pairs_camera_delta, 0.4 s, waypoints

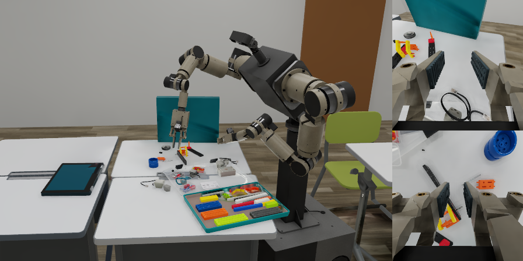R -101 77 1966, -15 97 18, -98 -17 14, 21. L 137 54 1972, -34 15 93, 93 -12 36, 38. Camera 833, 0 -94 -34

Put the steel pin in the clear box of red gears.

R: position x=-13 y=+6 z=+2 rotation rx=-6.9 ry=+20.7 rz=+10.7 grip=+2 | L: rotation rx=+0.0 ry=+0.0 rz=+0.0 grip=+1
